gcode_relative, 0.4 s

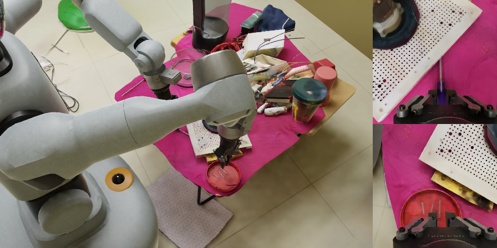R 484 -200 37, 0 1 -100, 99 14 0, 14. L 456 45 15, 9 -30 -95, -94 -35 2, 16. Camera 1 -663 1038, 37 52 -77, 82 -58 0

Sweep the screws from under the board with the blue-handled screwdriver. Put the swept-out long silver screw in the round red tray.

T2 G91 G1 X-7.2 Y-1.9 Z-0.7 A1.8 B0.6 C-13.5 S0.0
